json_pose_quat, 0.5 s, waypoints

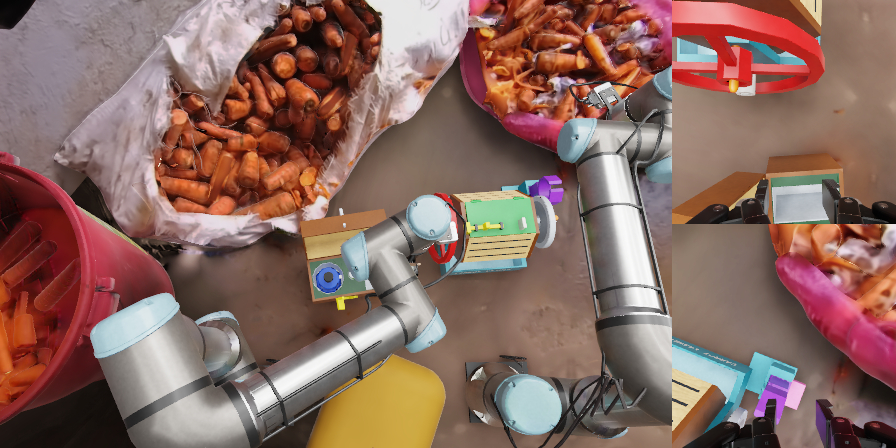R 547 -460 239, 0 8 -100, 41 -91 -7, 36. L 330 -49 180, -2 2 -100, -99 -10 2, 48. Camera 136 112 1256, 24 -1 -97, -2 -100 1
{"right": {"position": [0.547, -0.460, 0.239], "rotation": [0.040, -0.977, -0.210, -0.008], "gripper": 0.036}, "left": {"position": [0.330, -0.049, 0.180], "rotation": [0.001, -0.741, 0.671, 0.017], "gripper": 0.048}}

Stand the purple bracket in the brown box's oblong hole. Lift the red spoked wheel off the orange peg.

{"right": {"position": [0.516, -0.438, 0.207], "rotation": [-0.001, -1.000, -0.027, 0.001], "gripper": 0.035}, "left": {"position": [0.393, -0.104, 0.205], "rotation": [-0.159, -0.708, 0.666, -0.171]}}
